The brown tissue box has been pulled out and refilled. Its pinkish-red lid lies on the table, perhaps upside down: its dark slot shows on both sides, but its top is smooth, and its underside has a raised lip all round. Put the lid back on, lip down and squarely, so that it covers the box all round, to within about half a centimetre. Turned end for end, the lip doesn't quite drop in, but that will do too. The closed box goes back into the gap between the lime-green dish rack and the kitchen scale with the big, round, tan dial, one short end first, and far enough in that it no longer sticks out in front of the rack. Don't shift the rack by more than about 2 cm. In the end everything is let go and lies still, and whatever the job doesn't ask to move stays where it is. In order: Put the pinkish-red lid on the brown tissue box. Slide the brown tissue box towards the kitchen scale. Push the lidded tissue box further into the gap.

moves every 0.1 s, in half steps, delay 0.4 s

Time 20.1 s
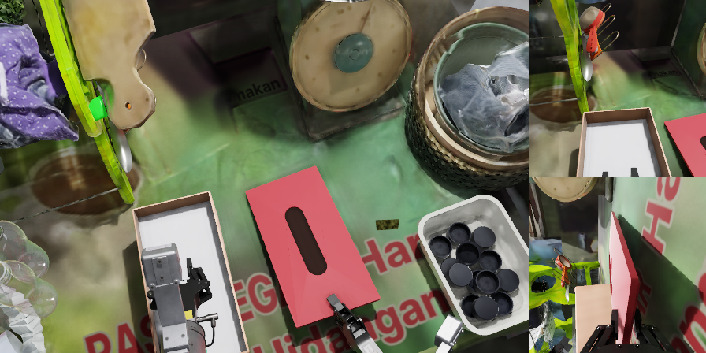C567 R528764306449525582513597478017e613705206 L466740314485560578598499520027e438710194

L481488489
L486488493
L489488494504498499500
L491486497
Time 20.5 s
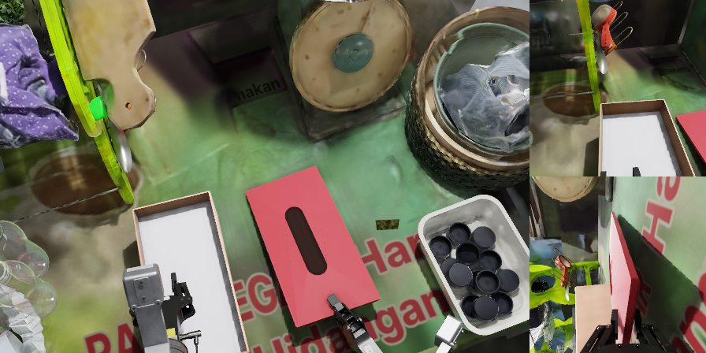C567 R528764306449525582513597478017e613705206 L460741309483559579598500521033e435705187

L492486499
L492486499
L492486499
L497486503
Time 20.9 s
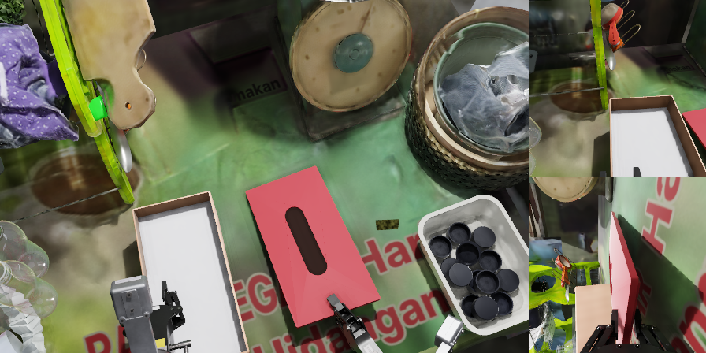C567 R528764306449525582513597478017e613705206 L457742306482559579598501522033e432701183

L502484507
L504484508
L504484508
L504484508
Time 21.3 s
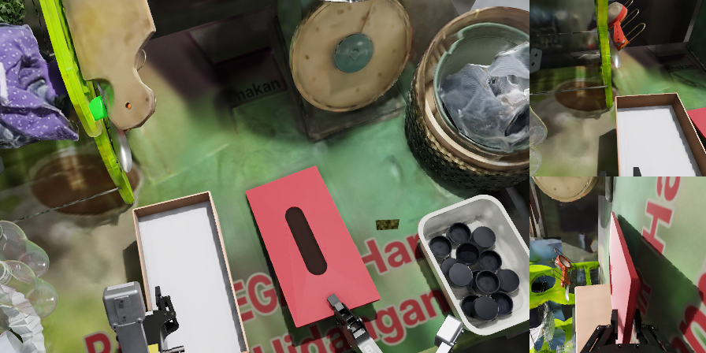C567 R528764306449525582513597478017e613705206 L455742304482559578598501522033e431698182

L503484510
L502490507
L501492504
L501496503
hold
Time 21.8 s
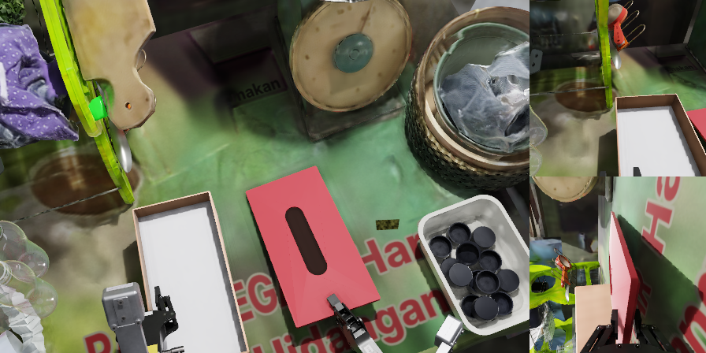C567 R528764306449526582513597478017e613705206 L455742304482559579598500522033e431698181

hold
hold
hold
R499488502504500501490
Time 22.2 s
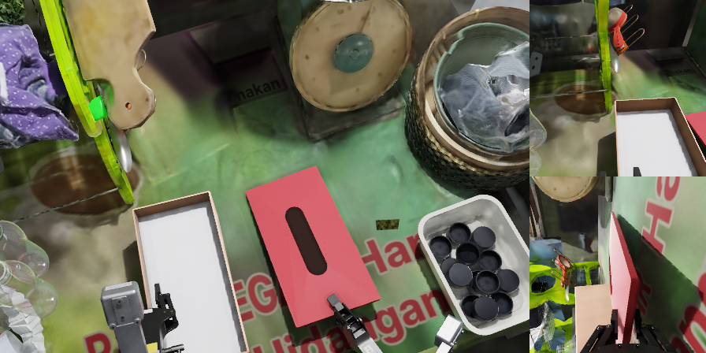C567 R528764306449526582513597478017e613705206 L455741305482558580598500522033e431698182

R501476503507500505490
R499466504511500506490
R498462506513500506490
R496462505513500506490
R497472503507500505490
R498470506507500505490
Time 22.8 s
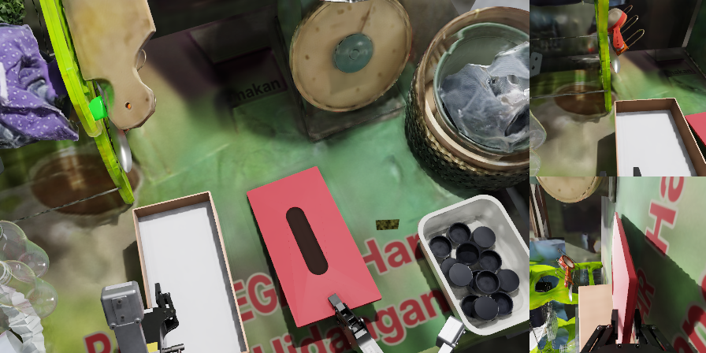C567 R528762306449523583512597480016e613705206 L455740305482558580598500522033e431698182

R497464508507500505490
R499460508509500505490
R499460508509498505490
R499462508509498505490
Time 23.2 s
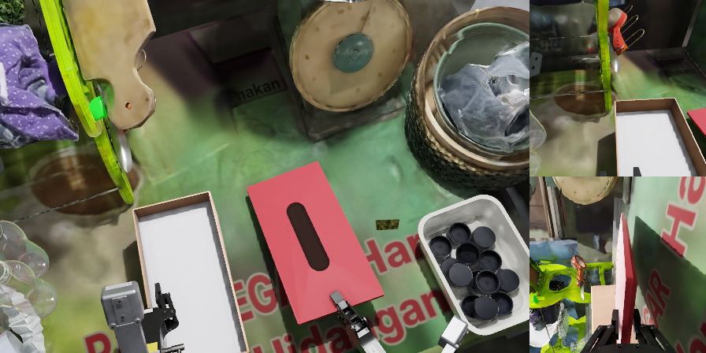C567 R528757306449517584509599485015e614704205 L455740305482558580598500522033e431698182

R499460508509500505490
R499460508507500505490
R500470506506500502490
R502470507506500502490
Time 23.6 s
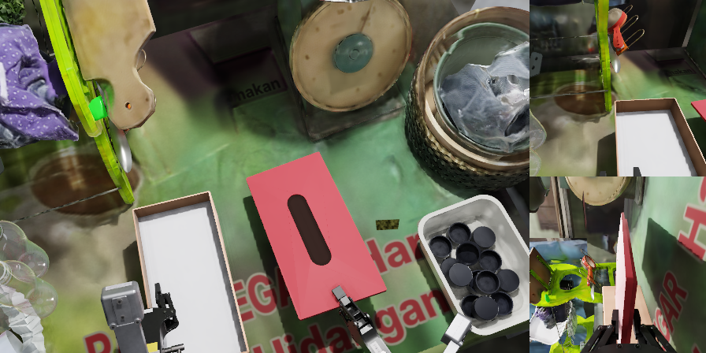C567 R529751307448511585506599490015e615703205 L455741305482558580598500522033e431698182

R503466510508500503490
R504462512507500505490
R504462512507500505490
R505462510507498505490
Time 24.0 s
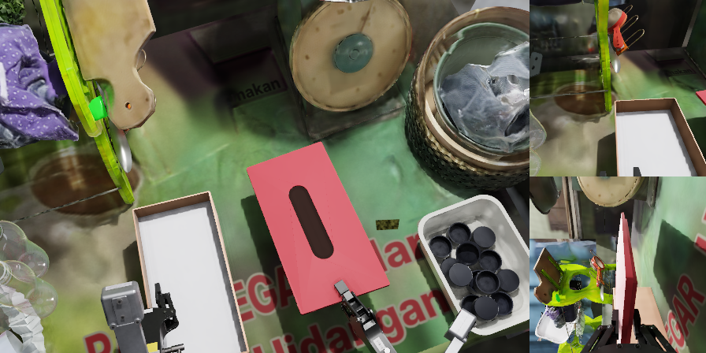C567 R529747308449509585504600492015e616702205 L455741305482558580598500522033e431698182

R505460510507498505490
R505460510508500503490
R504466508508500503490
R507476509
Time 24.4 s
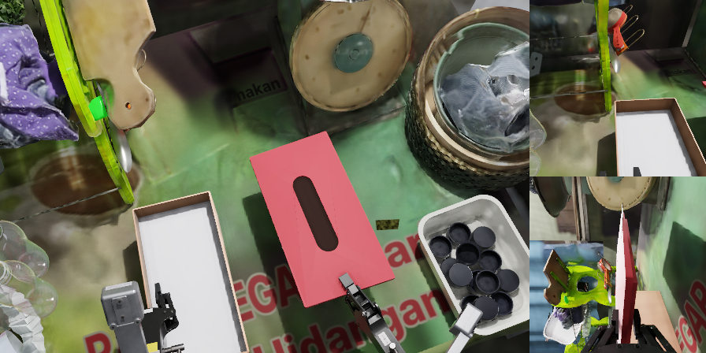C567 R530742310449505586502600495015e617701205 L455741305482558580598500522033e431698182

R513480511
R513482511502502501490
R511482510
R509482510
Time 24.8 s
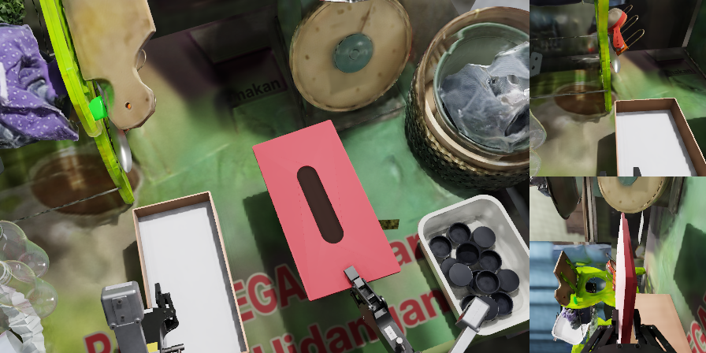C567 R532737311449502586501600498015e618700205 L455741305482558580598500522033e431698182

R509484510
R507486509
R506486506503500503490
R504486506
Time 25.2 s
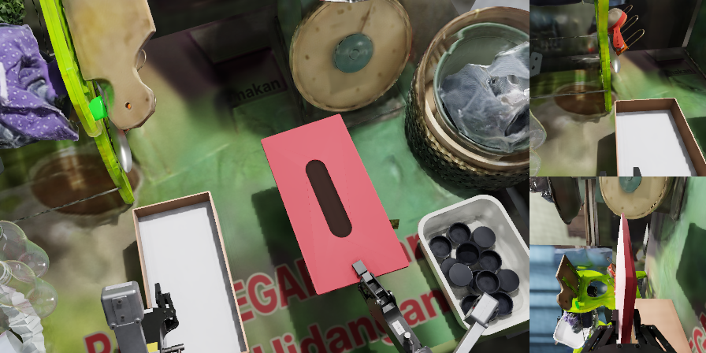C567 R535735313450502587501600498015e620699205 L455741305482558580598500522033e431698182

R504486506
R504486506
R502486505
R502488505
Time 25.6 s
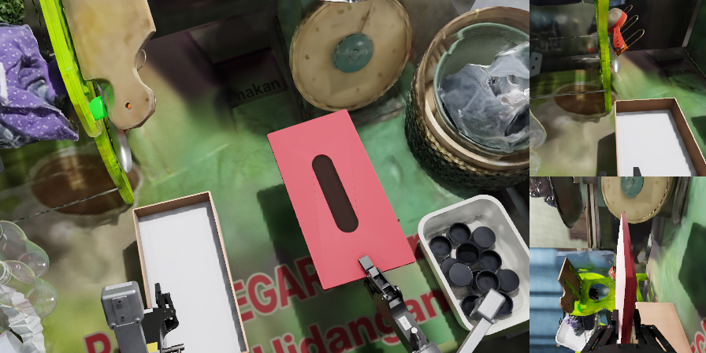C567 R537734314450502587501600498015e621698205 L455741305482558580598500522033e431698182

R502488505
R501488504504500501490
R501486504
R502486505
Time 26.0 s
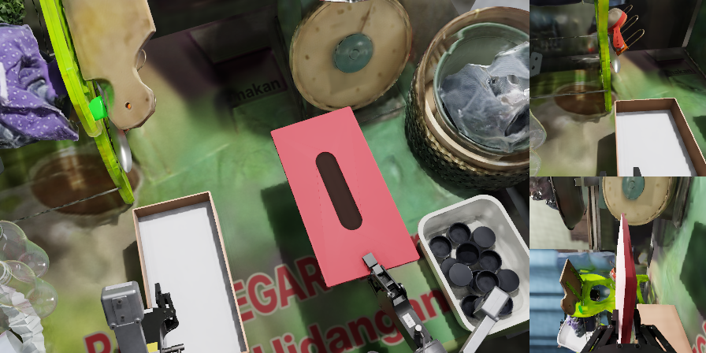C567 R538733315450501587500600499015e621698205 L455741305482558580598500522033e431698182

R502486505
R502488505
R502488505502500501490
R502486505
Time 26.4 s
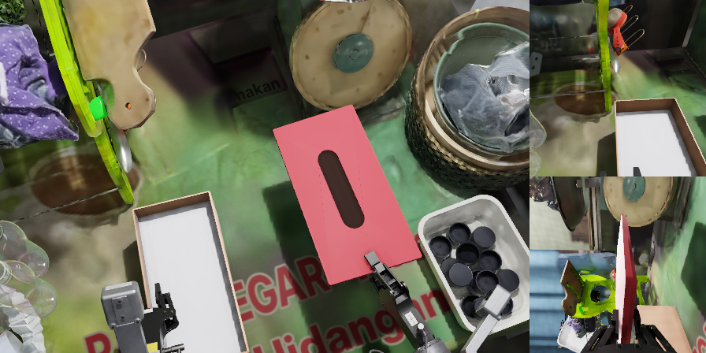C567 R539733316451501587500600499015e622698205 L455741305482558580598500522033e431698182

R501486503
R499488502
R497490501
R497490503
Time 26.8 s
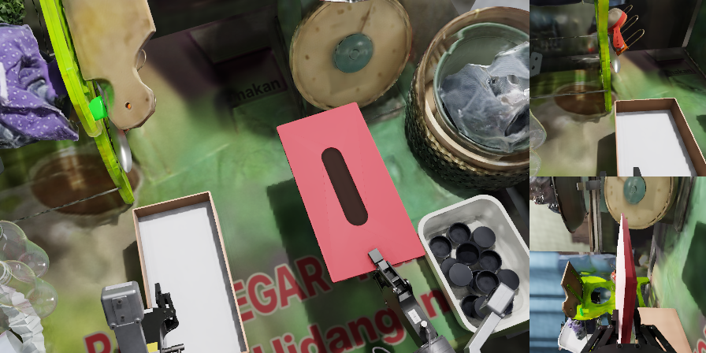C567 R540732316451501587500600499015e622697206 L455741305482558580598500522033e431698182

R497490503
R497492501
R497494501
R499496502
hold
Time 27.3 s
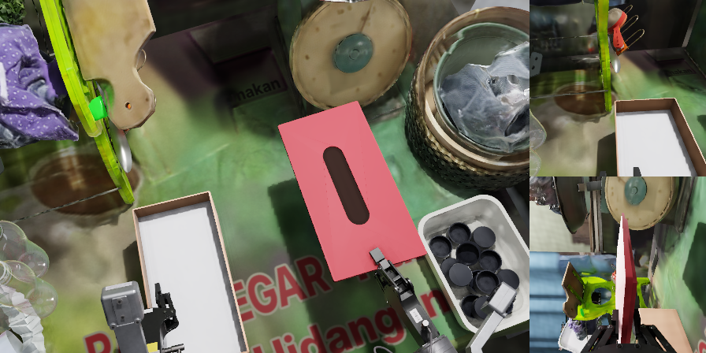C567 R540732317451501587500600499015e622697205 L455741305482558580598500522033e431698182

hold
hold
hold
L497528508500500500491
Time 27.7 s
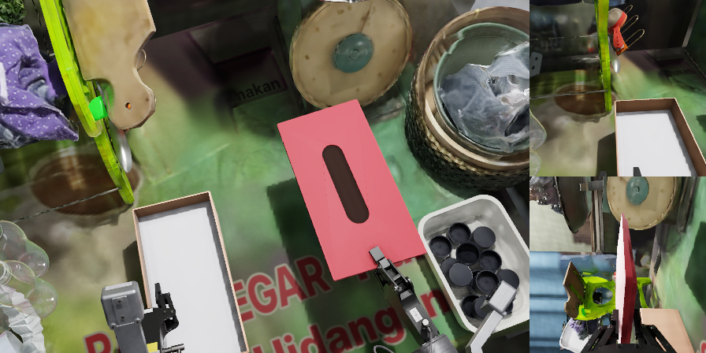C567 R540731317451500587500600500015e623697206 L455741305482558580598500522033e431699182

L495558515500500500491
L496556511500500500493
L499526504500498500474
L500506500500500500475
L500500500499500502486
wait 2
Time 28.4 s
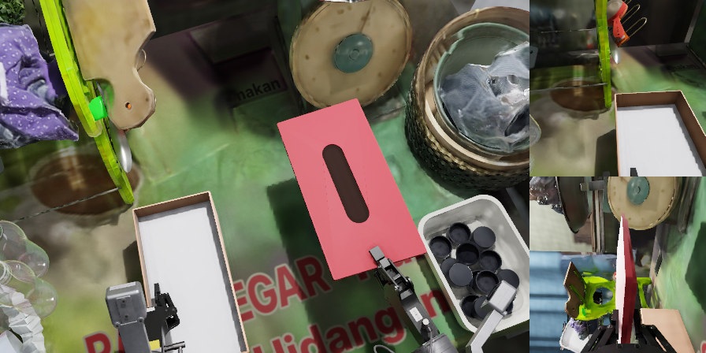C567 R540731317451500587500600500015e623697206 L455748307482557580598500522020e432701183

hold
L513490517500498500496
L528482535500496500496
L546484552501494498496
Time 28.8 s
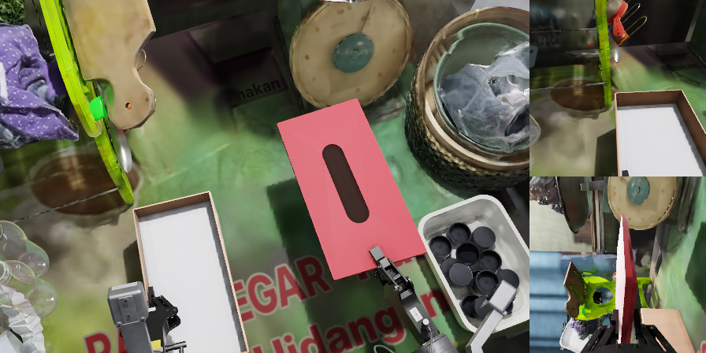C567 R540731317451500587500600500015e623697206 L455749307482557580598500522005e433702183

L551488560503492499496
L549490559503494497496
L547492559503494497496
L547492561503492499496e569546562
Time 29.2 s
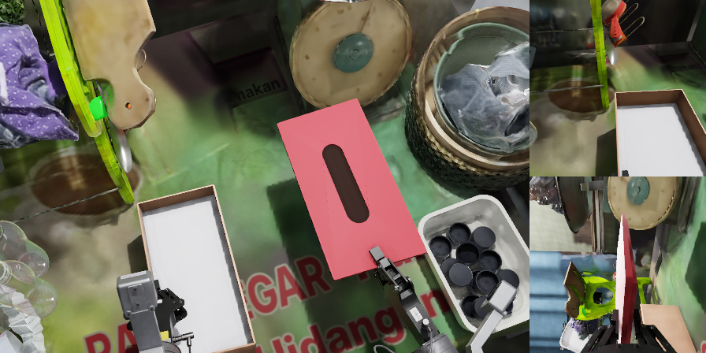C567 R540731317451500587500600500015e623697206 L458748311480558579597501524005e437707187

L548492557503494499496e566540559
L548494557
L545496560502496501496
L544494557502494501496
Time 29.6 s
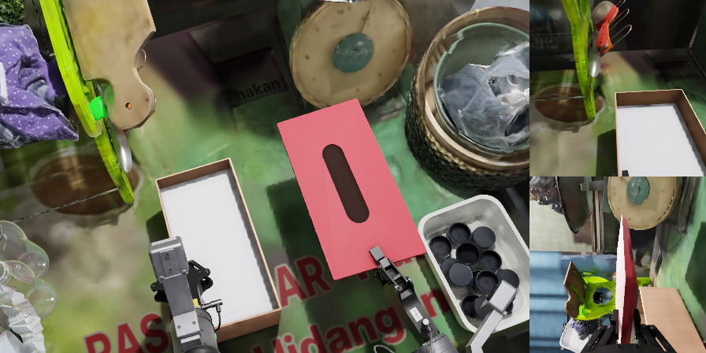C567 R540731317451500587500600500015e623697206 L467747322476558578596501529005e448718199

L545492560
L544492564
L539492560503498499496e551504556
L529492563e544498557
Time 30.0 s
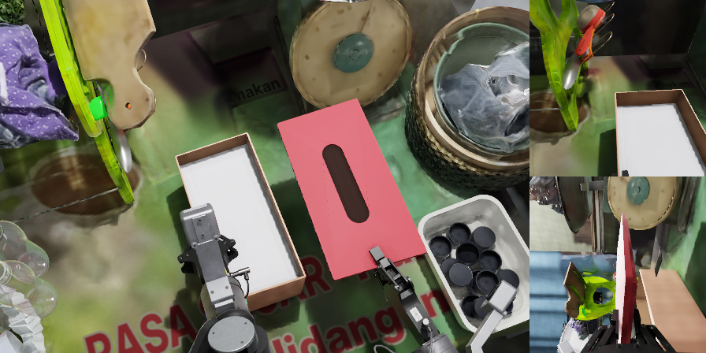C567 R540731317451500587500600500015e623697206 L475748332473558577594501533005e459723211

L522496571
L514492570
L501490570502498501496
L490492573
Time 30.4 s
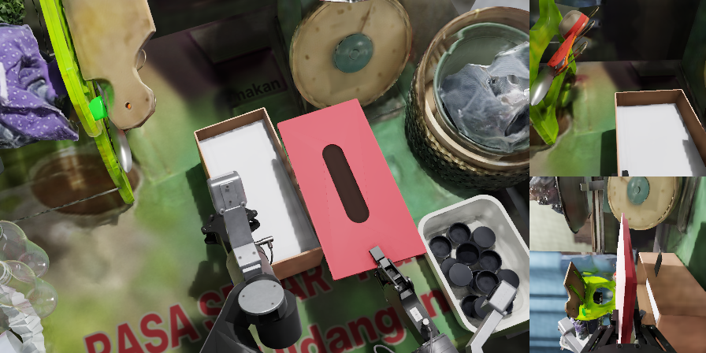C567 R540731317451500587500600500015e623697206 L483748344472558577594500534005e468724223

L484490571
L480490569e482468564
L477490572e477464566
L472486569
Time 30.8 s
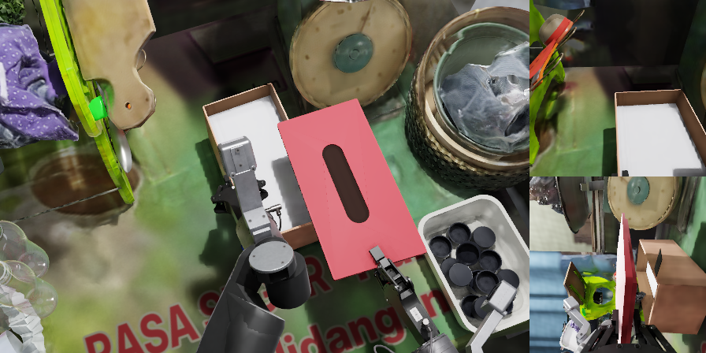C567 R540731317451500587500600500015e623697206 L485748357471558576594501535005e472722235

L475490565
L481492561
L479490554
L485490543e488466540
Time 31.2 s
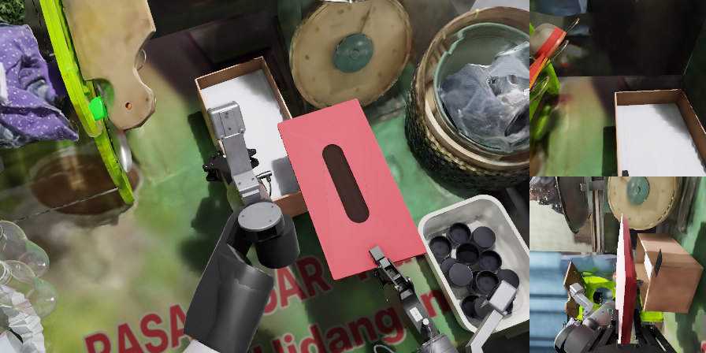C567 R540731317451500587500600500015e623697206 L481748370471558576594501535005e470716247

L491490526e484474528
L490490524
L490498522
L495500521
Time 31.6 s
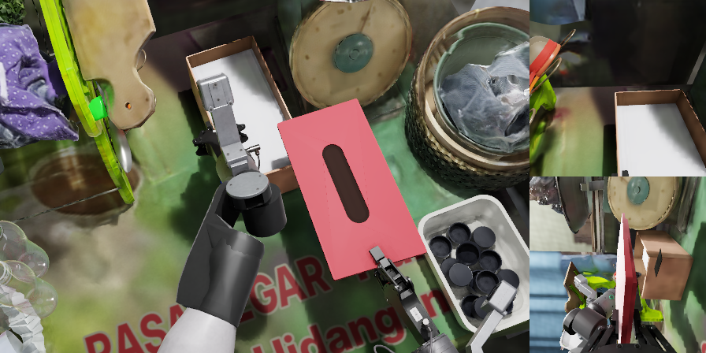C567 R540731317451500587500600500015e623697206 L477748381471558576594500535005e470711255

L498498518
L499498516e491480520
L497500516e489478519
L492500516
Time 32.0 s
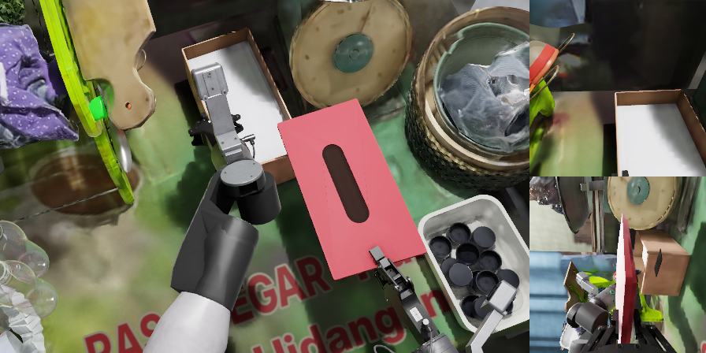C567 R540731317451500587500600500015e623697206 L475748385471558576594500535005e469707259

L492502512
L496502505
hold
hold
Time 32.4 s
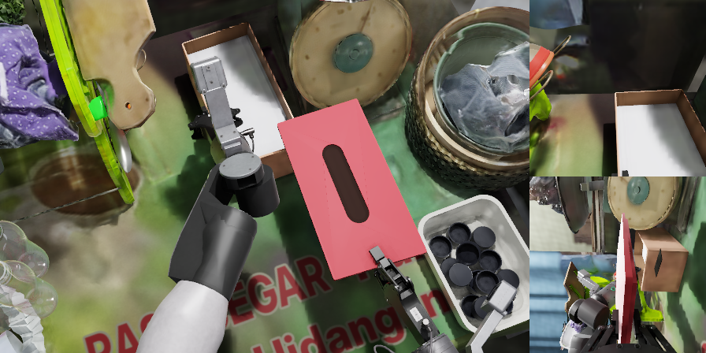C567 R540731317451500587500600500015e623697206 L475749388471558577594500535005e468704262

hold
L500502500500500500524
L500502500500500500524
L500500500500500500519
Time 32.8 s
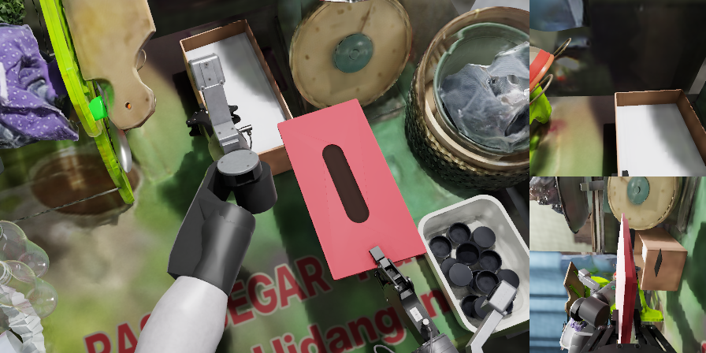C567 R540731317451500587500600500015e623697206 L474749389471557577594500535005e468703263

L502498501500500500505
hold
hold
hold
L508478477
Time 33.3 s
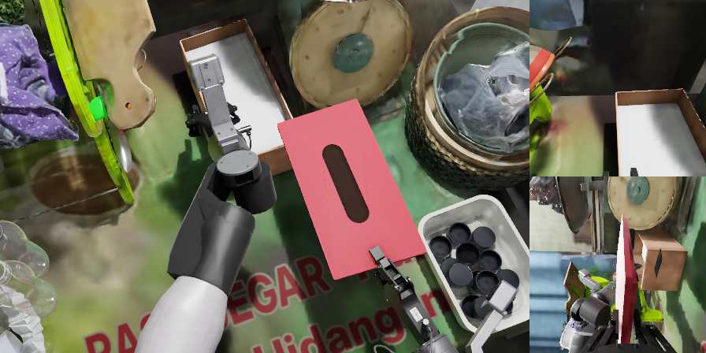C567 R540731317451500587500600500015e623697206 L474749389471557577594500535027e468703263

L518456453
L525464439
L525480433
L525492428
L527492429
L527494429e485526457
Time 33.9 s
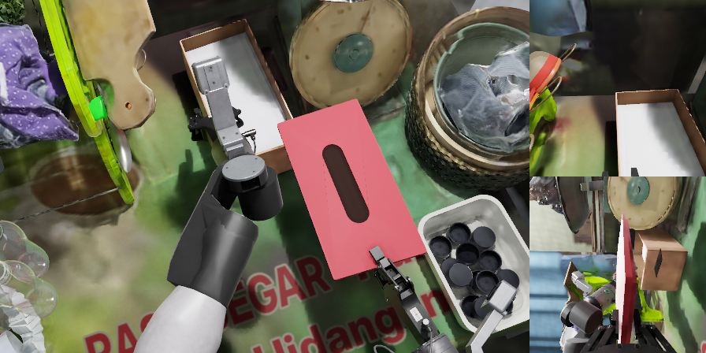C567 R540731317451500587500600500015e623697206 L476743384470557576593501536028e466706259

L527494429e488524456
L519492428
L515494425501504498500
L511496425
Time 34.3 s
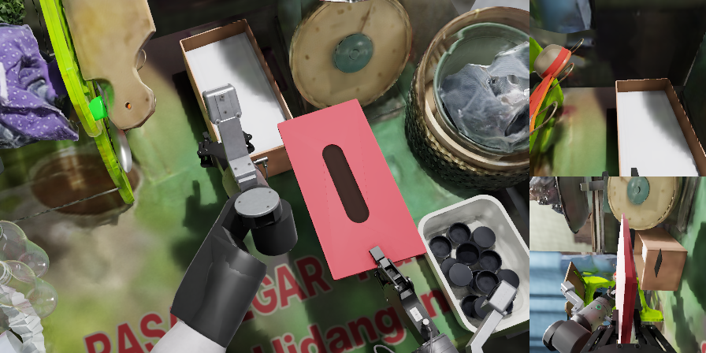C567 R540731317451500587500600500015e623697206 L481740370470557576593501536028e463713250

L488496430498510499510
L469496436498516499510e462516419
L453496441500514500507e459510416
L450502442498514499511
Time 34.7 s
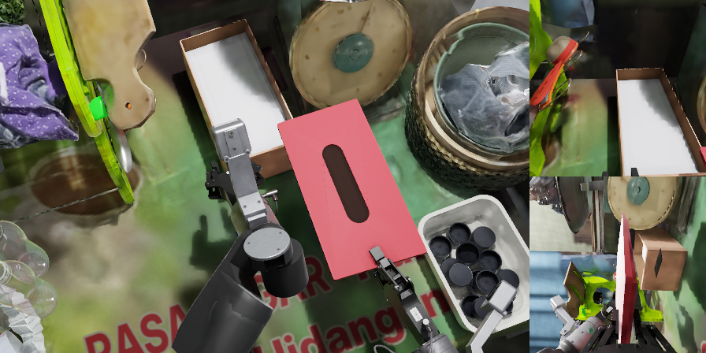C567 R540731317451500587500600500015e623697206 L484738356471557577594500535028e459717240

L441500450500516500510
L433496454499516502507
L434496452499516502511
L436496452499516502510e431452423
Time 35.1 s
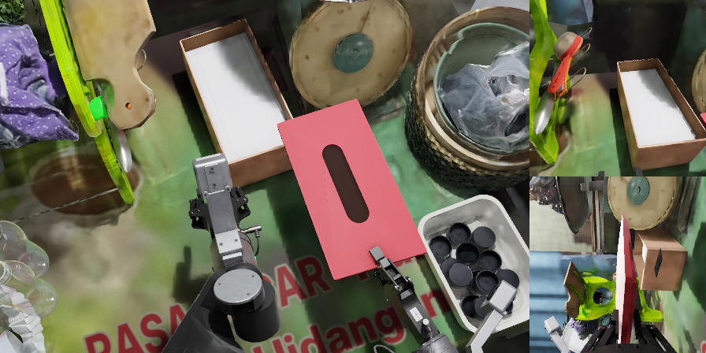C567 R540731317451500587500600500015e623697206 L479737344480557579597500525038e451719226

L434498452499516502507e436444423
L434498452499516502511
L435498454499516502510
L442498459499514502506
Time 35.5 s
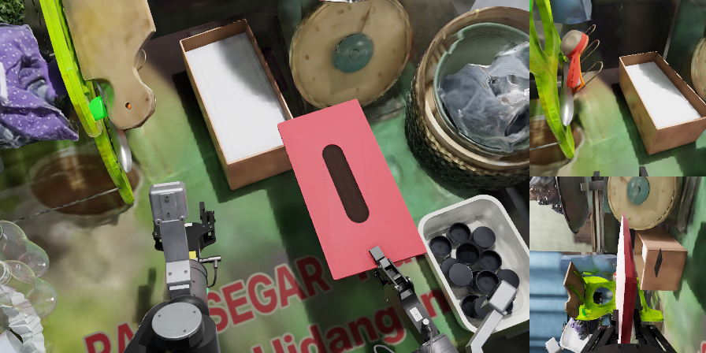C567 R540731317451500587500600500015e623697206 L468736335490557581599499512052e436711212

L456498468499508502500
L453480465499510502506
L444458455500514500506
L451468470499508504500
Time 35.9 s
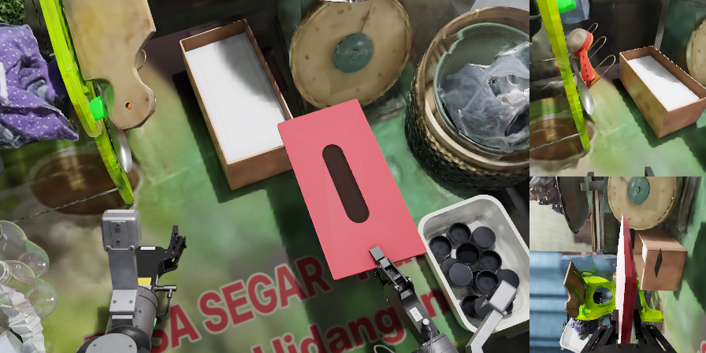C567 R540731317451500587500600500015e623697206 L456735326501557582600499500064e424698199

L481492487e496478488
L503502497e504508495
hold
hold
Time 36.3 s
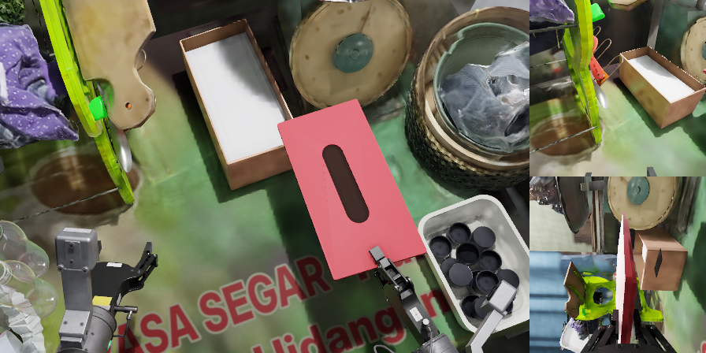C567 R540731317451500587500600500015e623697206 L447730319507557582600499492069e416682190

hold
R489500502500496500490
R477500507498490499490
R470500508497486497490
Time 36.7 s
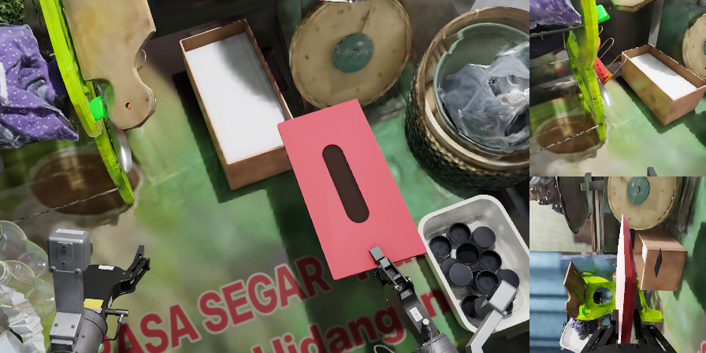C567 R540731317451500587500600500015e623697206 L446730318507558581600500492069e416679189

R469498510499484497490
R471496511499486497490
R484498509501492498490
R484498509500492500490
R477502511498490499490
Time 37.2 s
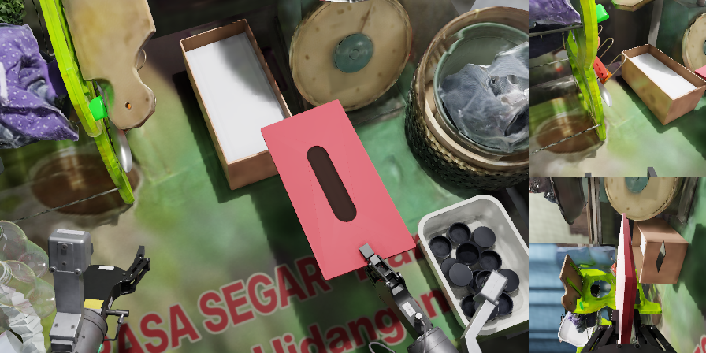C567 R536731318445502583501600498015e624699209 L446730318507558581600500491069e416679189

R474500514499488497490
R474500514499488497490
R474500514499488497490
R474500514498490499490
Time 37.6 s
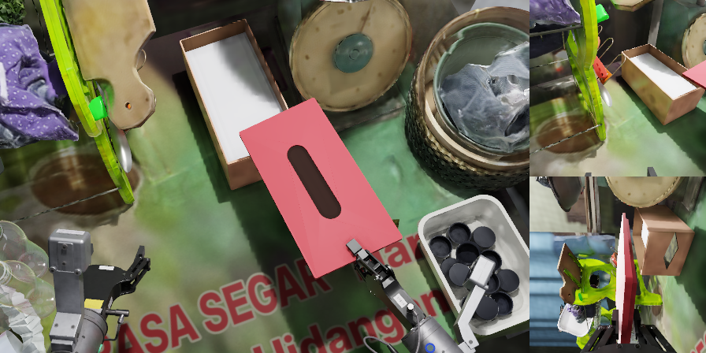C567 R531731320439503579502600498015e625701213 L446730318507558581600500491069e416679189

R477500517498494499490
R478502520
R478502522500496500490
R478502522
